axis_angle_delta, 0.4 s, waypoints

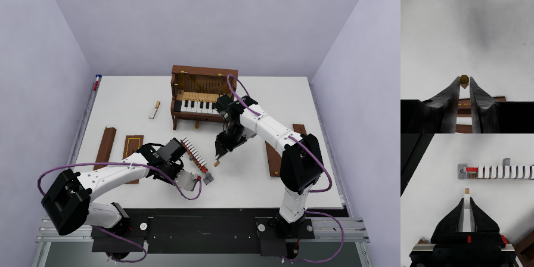R 243 -64 139, -12 11 -99, 80 60 -3, 9. L 191 140 71, 14 -21 -97, -90 37 -21, 11. Camera -159 19 971, 51 -1 -86, 1 -100 1

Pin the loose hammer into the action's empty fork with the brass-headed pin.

right position: -0.2 1.2 -1.2; rotation: 0.27 -0.63 -0.73 1.7; gripper: 0.0
left position: 0.8 -2.6 1.6; rotation: -0.96 -0.10 -0.28 24.1; gripper: 0.0
